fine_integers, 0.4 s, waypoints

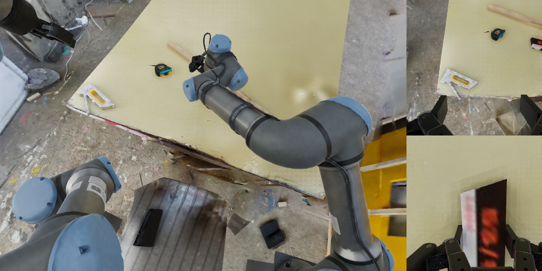R 633 91 119, -2 9 -100, 94 -32 -5, 52. L 376 458 539, 45 -3 -89, -2 -100 2, 88. Camera -4 -11 1025, 43 5 -90, 28 -96 8
63278,9063,11948,-24901,-17739,-484,5179,37617,45808,53893,30330,-304,7276,8758

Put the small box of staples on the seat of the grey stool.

61357,8504,18948,-24791,-17843,-517,1132,37618,45809,53893,30330,-305,7276,8760
